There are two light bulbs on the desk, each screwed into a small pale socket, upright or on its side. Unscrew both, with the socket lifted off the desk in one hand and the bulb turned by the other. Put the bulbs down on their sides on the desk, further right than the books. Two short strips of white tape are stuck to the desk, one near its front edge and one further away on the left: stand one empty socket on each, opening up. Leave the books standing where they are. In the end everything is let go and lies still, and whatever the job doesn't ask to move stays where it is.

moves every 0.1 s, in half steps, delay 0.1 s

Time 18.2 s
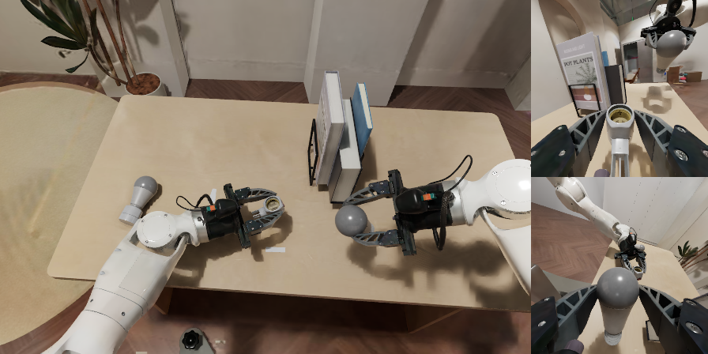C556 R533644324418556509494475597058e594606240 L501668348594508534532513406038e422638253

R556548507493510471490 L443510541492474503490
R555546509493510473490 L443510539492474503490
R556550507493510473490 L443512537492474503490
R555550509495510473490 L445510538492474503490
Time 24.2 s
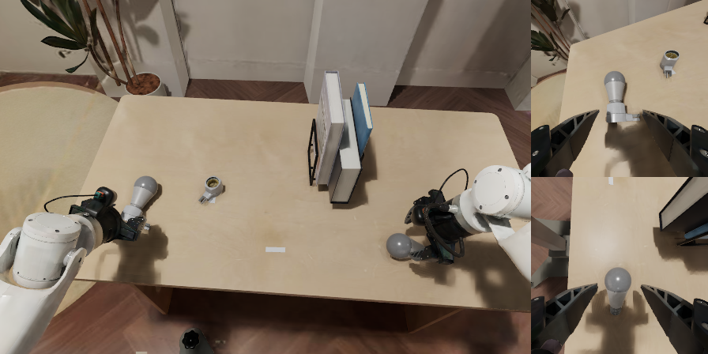C556 R573675329474596514508487599073e595597243 L415675347510575565592517466066e390627228

L490504501495496505500
L488506503495496505500
L493506505498496504500e490484513
L495508507e488482515
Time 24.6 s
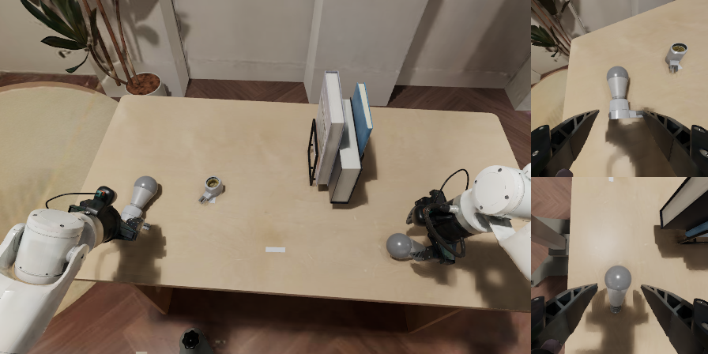C556 R574675329475596514508487599073e595597243 L413677347505578562593519468066e390626230

L495508507498500504500
L497506506
L499498506
L499496506
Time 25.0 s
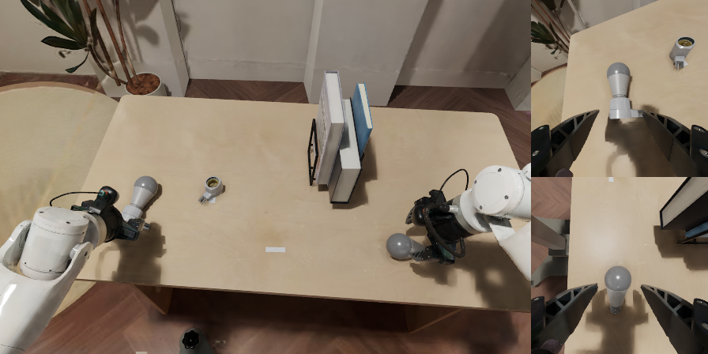C556 R574675329475596514508487599073e595597243 L413679347504579561593520468066e389625232

L499496506
L500496504
L500496504
L500496502
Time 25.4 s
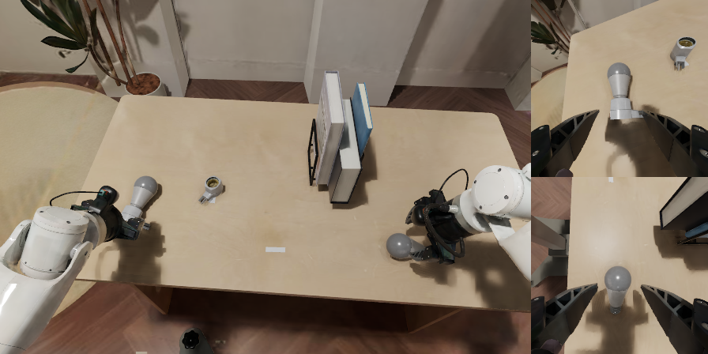C556 R574675329475596514508487599073e595597243 L413679347504579561593520468066e390625233

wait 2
L501512512
L503526523498498500500
L505538525496498502500
L507536527496498502500
